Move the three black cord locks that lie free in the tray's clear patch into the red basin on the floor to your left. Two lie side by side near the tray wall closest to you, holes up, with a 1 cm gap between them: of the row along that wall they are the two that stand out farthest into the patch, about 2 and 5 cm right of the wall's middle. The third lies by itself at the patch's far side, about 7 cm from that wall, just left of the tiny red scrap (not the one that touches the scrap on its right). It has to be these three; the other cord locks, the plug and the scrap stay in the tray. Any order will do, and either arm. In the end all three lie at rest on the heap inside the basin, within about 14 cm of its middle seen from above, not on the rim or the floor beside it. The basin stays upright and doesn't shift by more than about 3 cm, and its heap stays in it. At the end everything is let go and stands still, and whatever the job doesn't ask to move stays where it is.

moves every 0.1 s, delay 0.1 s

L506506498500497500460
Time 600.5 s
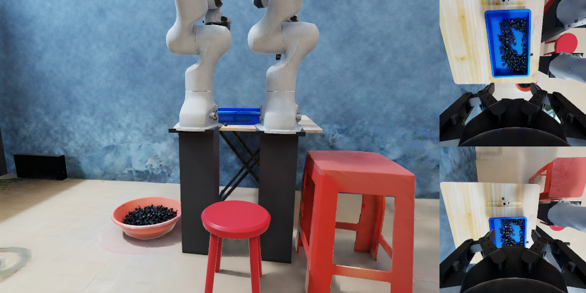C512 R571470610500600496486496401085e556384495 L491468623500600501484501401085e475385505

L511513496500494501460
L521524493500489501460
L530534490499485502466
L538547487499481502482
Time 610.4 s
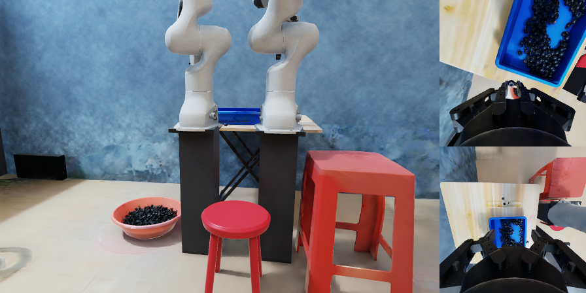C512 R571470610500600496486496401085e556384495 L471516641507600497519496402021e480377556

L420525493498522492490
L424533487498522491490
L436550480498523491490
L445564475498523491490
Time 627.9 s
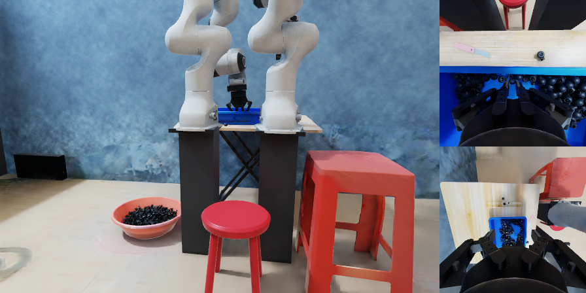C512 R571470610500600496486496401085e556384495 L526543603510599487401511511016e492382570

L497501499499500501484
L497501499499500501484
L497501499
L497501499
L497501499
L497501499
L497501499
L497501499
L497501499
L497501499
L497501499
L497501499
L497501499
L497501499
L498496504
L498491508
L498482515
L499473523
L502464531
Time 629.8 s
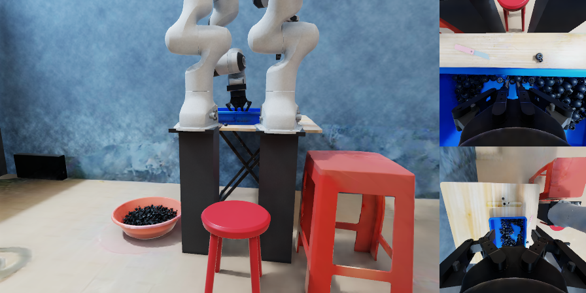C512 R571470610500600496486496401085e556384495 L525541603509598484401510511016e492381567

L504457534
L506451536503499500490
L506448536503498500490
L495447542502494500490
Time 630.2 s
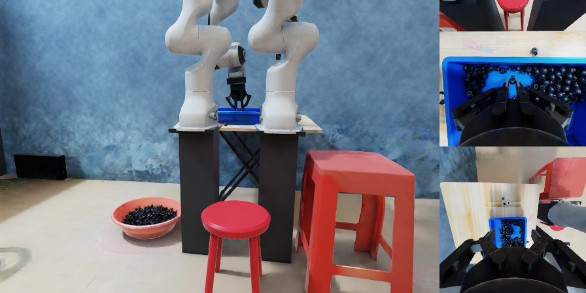C512 R571470610500600496486496401085e556384495 L525533609508598484401510510016e492378559

L484448548501490499490
L464456556500486499490
L448465560499483500490
L435476561498483500490
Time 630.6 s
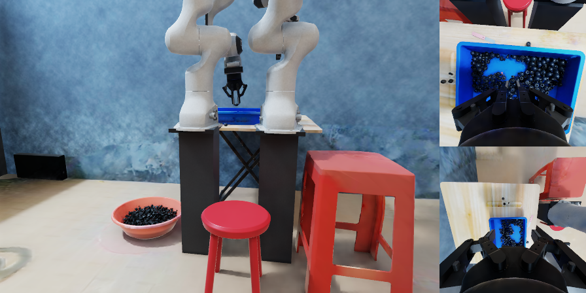C512 R571470610500600496486496401085e556384495 L519521621510598485401510500016e491377550

L428484559497482500490
L425491554496482500490
L424497551496483500490
L422502542495483500490
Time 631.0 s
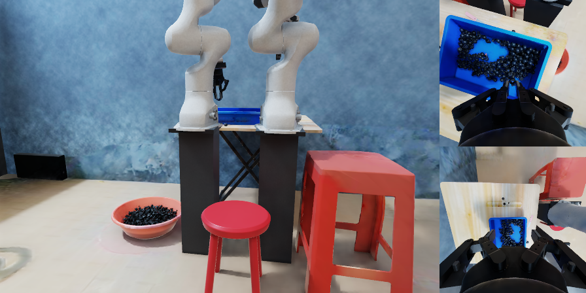C512 R571470610500600496486496401085e556384495 L495516634512598486402510481016e486377554

L419504536495482500490
L416505525495482500490
L413505517495482500490
L412507507496482501490
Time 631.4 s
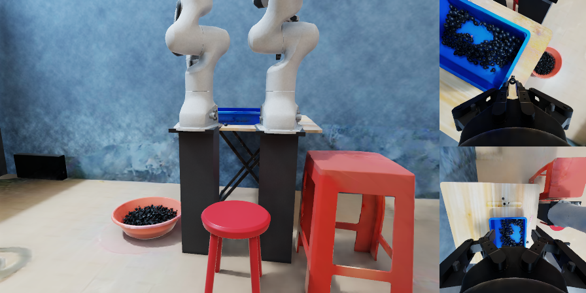C512 R571470610500600496486496401085e556384495 L469518640516597484408509462016e477379562

L411508501496483501490
L416519493496483501490
L420530487496484501490
L431546482496484501490
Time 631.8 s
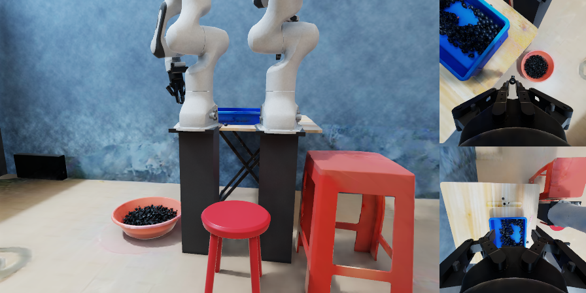C512 R571470610500600496486496401085e556384495 L444522635520597484417508444016e469381567

L439560481496484502490
L451572479496484502490
L460578479496483502490
L468582479496483502490
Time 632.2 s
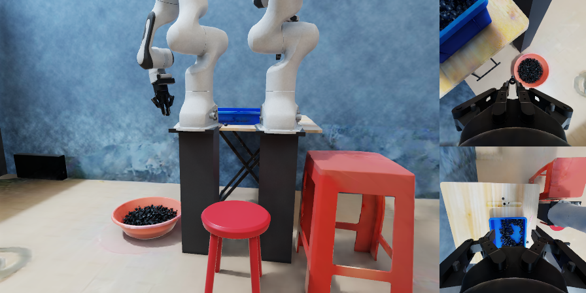C512 R571470610500600496486496401085e556384495 L428539624523596484428505430016e457387575

L474584480497481501490
L477585481497481502490
L478586481497482502490
L478587481498488502490
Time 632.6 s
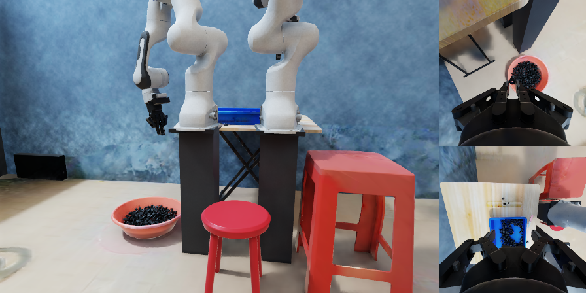C512 R571470610500600496486496401085e556384495 L424564612526595484441502419016e443401586

L478588482500492502490
L478590482501496502490
L478591482502498501490
L478592482
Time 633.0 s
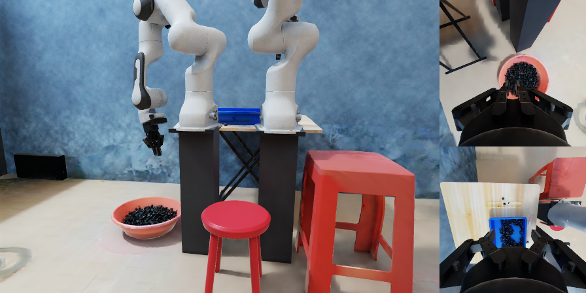C512 R571470610500600496486496401085e556384495 L421588600526595483448499415016e429421593

L477593482503499501490
L476593483503499502490
L476594482503500502490
L476591485503501502490
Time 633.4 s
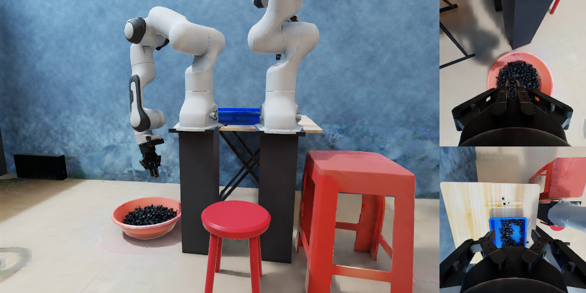C512 R571470610500600496486496401085e556384495 L419613590528595483449499414016e418445592

L475589486503501502490
L475581491503501503490
L474574494502502504490
L475563500502502504490
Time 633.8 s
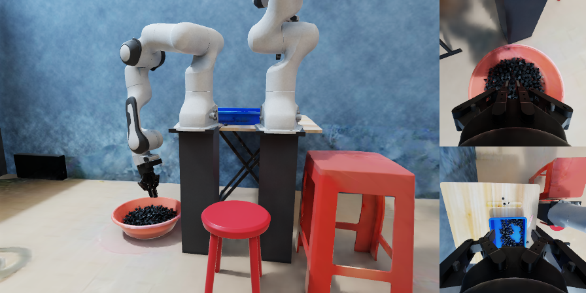C512 R571470610500600496486496401085e556384495 L418636582529594484450501413016e414468587

L476554504502502504490
L478541508502502504490
L479531508501502503490
L480519508501502502490
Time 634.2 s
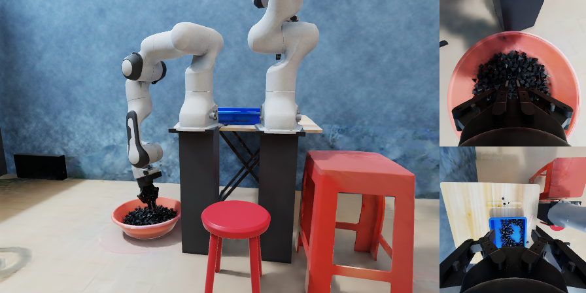C512 R571470610500600496486496401085e556384495 L417651580528595485450501413016e416482584

L480511508501502502490
L480506507500502502490
L481504506
L482503506
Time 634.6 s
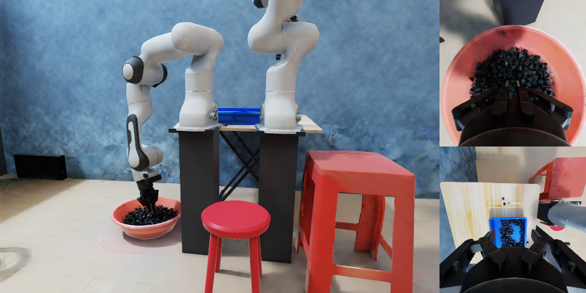C512 R571470610500600496486496401085e556384495 L417654581528595485450501413016e417486583

L483503505
L485503505
L491503503
L496503501
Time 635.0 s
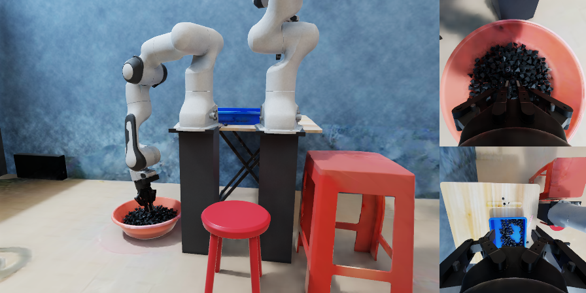C512 R571470610500600496486496401085e556384495 L413654582527595485448501414016e417486583

L501503500
L502502500
hold
hold
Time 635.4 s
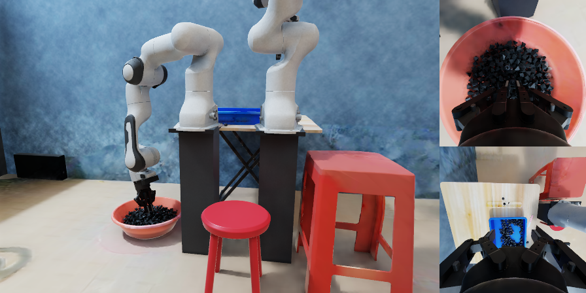C512 R571470610500600496486496401085e556384495 L412655582526595485449500414016e417487583

L499498501
L499498501
L500498501
L500498500
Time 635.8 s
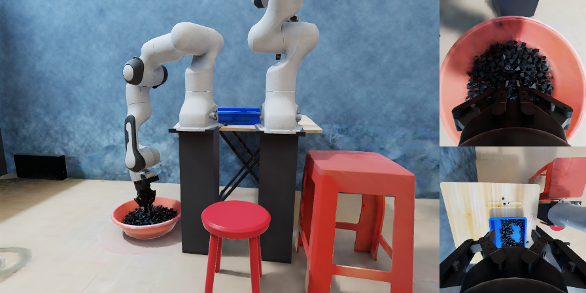C512 R571470610500600496486496401085e556384495 L412655582526595485449500414016e417487583

L499498500
L499498499
L499498499
L499498500
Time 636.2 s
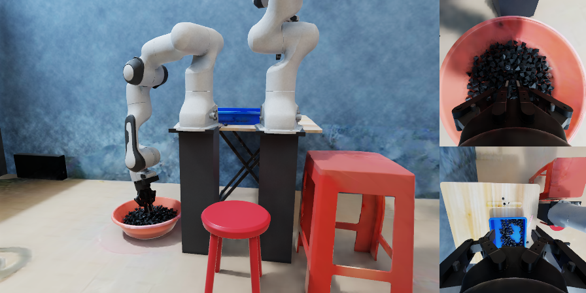C512 R571470610500600496486496401085e556384495 L412655582526595485449500414016e417487583

L500498500
L500498500
L500498500
L500498500
L500498500501500500527
L500497500501500500527
L501492500500500500527
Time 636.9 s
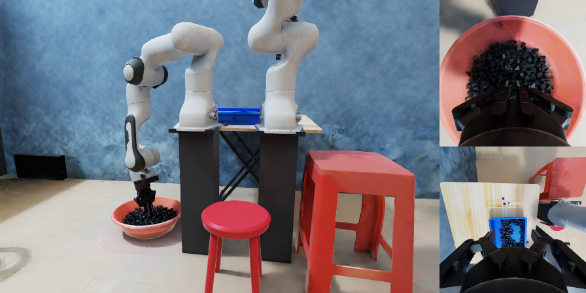C512 R571470610500600496486496401085e556384495 L412655582526595485449500414021e417487583

L502487500500500500516
L503476500
L504466501
L506452506
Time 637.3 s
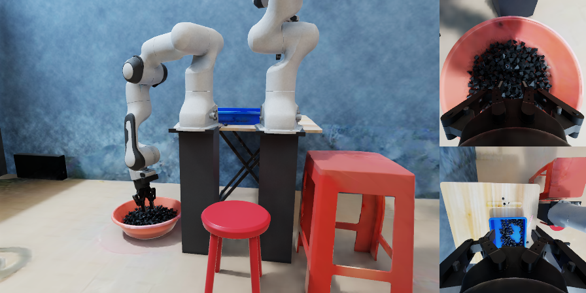C512 R571470610500600496486496401085e556384495 L411652583525596485449500414042e416484584

L508442510
L511429518
L514420524
L517412530
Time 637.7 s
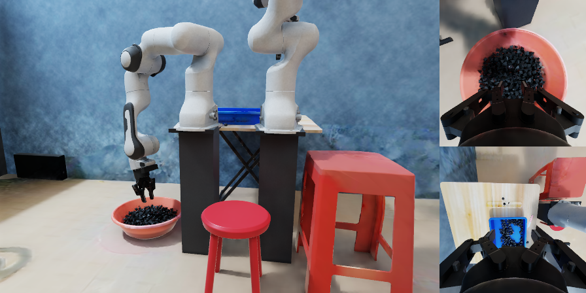C512 R571470610500600496486496401085e556384495 L411638586524596485449500414042e415470587

L519407532
L521405533
L522405531
L521405531499500497500
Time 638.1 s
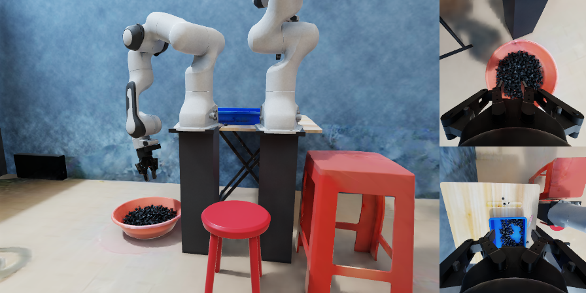C512 R571470610500600496486496401085e556384495 L413614597523596486448500414042e418446592

L520407530
L519408530499499498489
L518409530499499498489
L518409531500499498490
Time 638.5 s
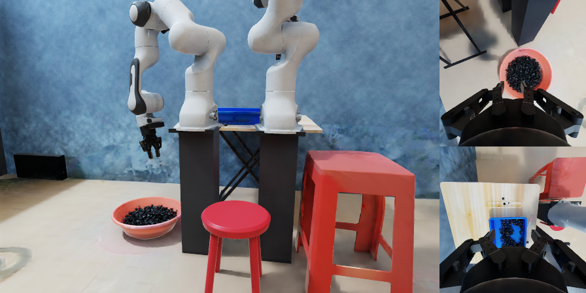C512 R571470610500600496486496401085e556384495 L416588608524596485448500415036e428422592

L518410532
L519411532
L520412532500500499500
L525414533501505500500
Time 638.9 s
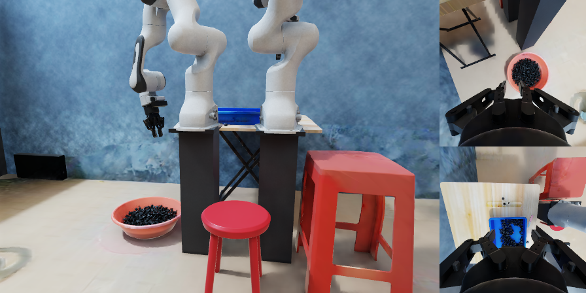C512 R571470610500600496486496401085e556384495 L419561619525596485448500415031e441402585

L530416534501509501500
L539421533501512502500
L546426532501514503500
L558437529501514503500
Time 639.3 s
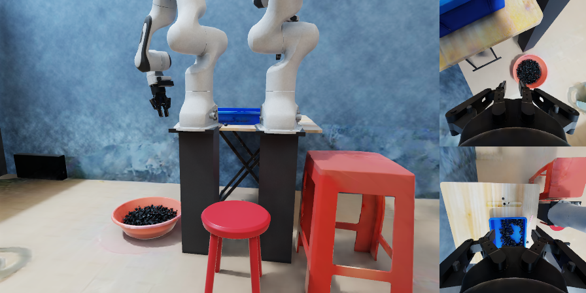C512 R571470610500600496486496401085e556384495 L427537631522596484441500419031e456388577

L567446526501515503500
L577462521500515503500
L583475517500515504500
L586485510500515504500
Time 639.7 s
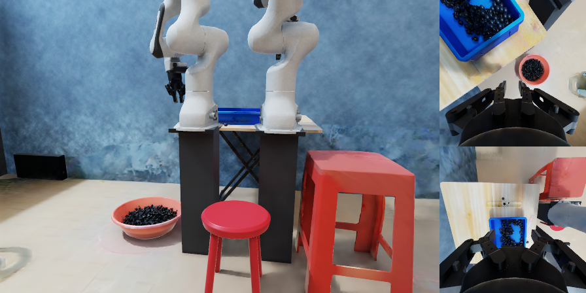C512 R571470610500600496486496401085e556384495 L447520642516597483430499429031e469382569

L587491506500515503500
L587493497501515503500
L585493491501515504500
L584494482502515504500
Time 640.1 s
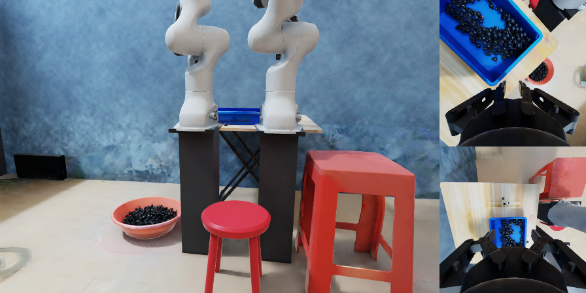C512 R571470610500600496486496401085e556384495 L475518645510598480420496440031e477380567

L582494475502515504500
L579496466503515504500
L577496461503515504500
L574499455503514503500
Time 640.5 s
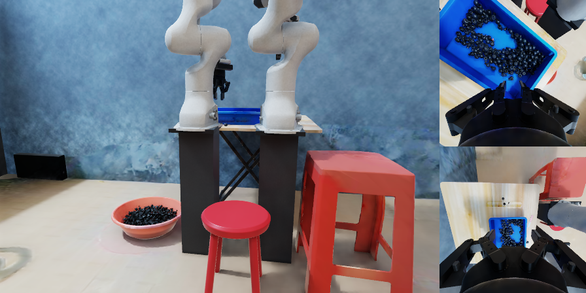C512 R571470610500600496486496401085e556384495 L501517638502598480412492454031e485378562

L572501451503514503500
L566510449503513502500
L560518447502512501500
L540530453502507500500
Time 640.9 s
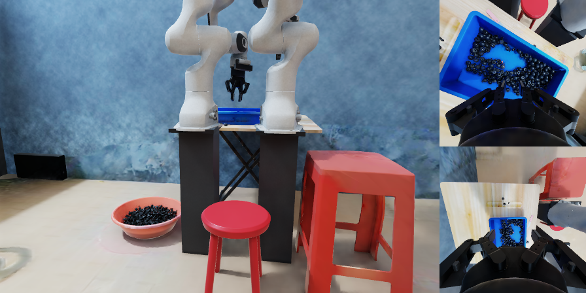C512 R571470610500600496486496401085e556384495 L523519624494598482406489468031e491378556

L523540459501503499500
L509543469
L503545476
L504540481497500497500
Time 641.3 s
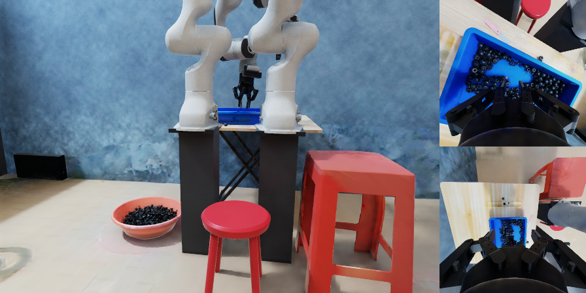C512 R571470610500600496486496401085e556384495 L530528612492599486405488472031e493378557

L506535483497500497500
L506528487497500497500
L505523490498500498500
L505517492
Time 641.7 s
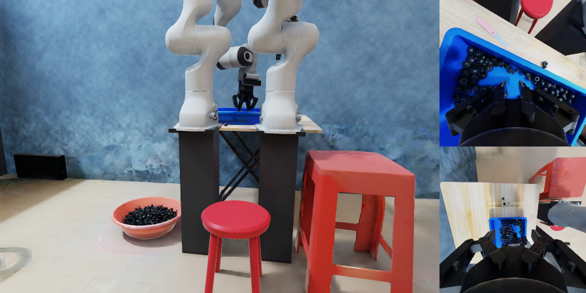C512 R571470610500600496486496401085e556384495 L530537606493599485405488472031e493380566

L506514494
L506510496
L506508497
L505507498
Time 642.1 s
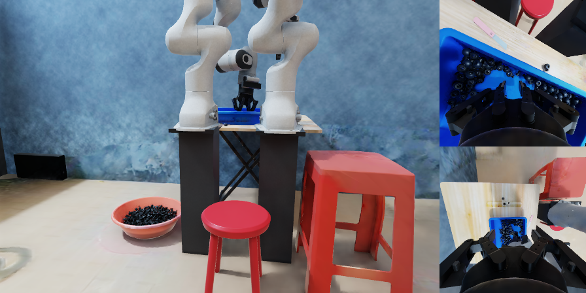C512 R571470610500600496486496401085e556384495 L530540605493598484405488472031e493381569

L505506499
L505506500
L505505500
L505505500
